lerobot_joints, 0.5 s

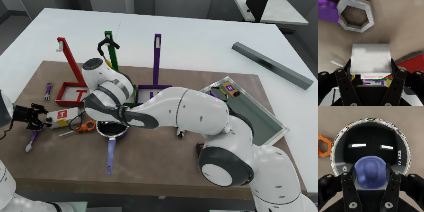R joints 43 42 19 -66 -14 106 57, 418 211 130, 0 0 -100, 8 -100 0, 54. L joints -18 18 55 -131 -59 105 -31, 439 561 38, 22 -67 -71, 95 31 0, 73. Camera 5 0 851, 57 -2 -82, 4 -100 5
{"right_j1.pos": 43.4, "right_j2.pos": 42.0, "right_j3.pos": 18.6, "right_j4.pos": -65.8, "right_j5.pos": -13.8, "right_j6.pos": 105.8, "right_j7.pos": 57.3, "right_grip.pos": 62, "left_j1.pos": -18.4, "left_j2.pos": 18.3, "left_j3.pos": 54.9, "left_j4.pos": -130.9, "left_j5.pos": -59.1, "left_j6.pos": 104.9, "left_j7.pos": -30.7, "left_grip.pos": 84}

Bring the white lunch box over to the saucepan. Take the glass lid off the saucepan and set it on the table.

{"right_j1.pos": 41.6, "right_j2.pos": 33.2, "right_j3.pos": 19.7, "right_j4.pos": -73.4, "right_j5.pos": -12.0, "right_j6.pos": 104.8, "right_j7.pos": 57.4, "right_grip.pos": 16, "left_j1.pos": -22.1, "left_j2.pos": 12.0, "left_j3.pos": 58.8, "left_j4.pos": -131.2, "left_j5.pos": -54.0, "left_j6.pos": 105.1, "left_j7.pos": -35.7, "left_grip.pos": 37}
